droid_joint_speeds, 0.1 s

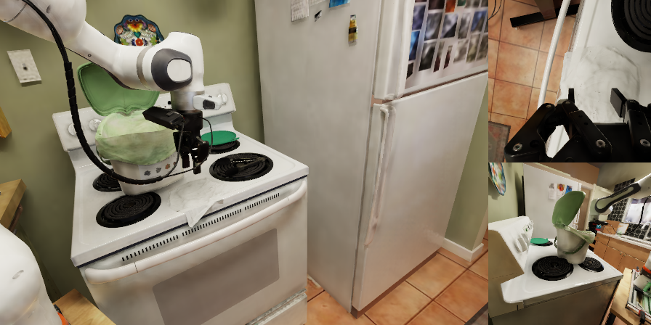R joints 1 -8 5 -129 6 117 14, 465 69 111, -13 7 -99, 21 98 4, 53. Camera 7 -463 432, 73 54 -43, 56 -82 -10

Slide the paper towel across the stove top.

[0.06, 0.28, 0.08, 0.05, -0.16, 0.41, 0.23, 0.54]
